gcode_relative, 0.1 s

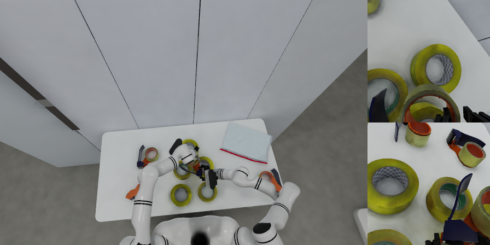R 345 -63 118, 28 51 -82, 95 0 32, 51. L 461 -33 159, 32 -19 -93, 70 -61 37, 20. Camera 59 47 1397, 45 -2 -90, -8 -100 -2

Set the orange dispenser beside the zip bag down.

T1 G91 G1 X-1.1 Y-1.6 Z-1.8 A-0.2 B0.2 C-0.1 S10.1
T2 G91 G1 X0.0 Y0.0 Z0.0 A0.0 B0.0 C0.0 S26.6
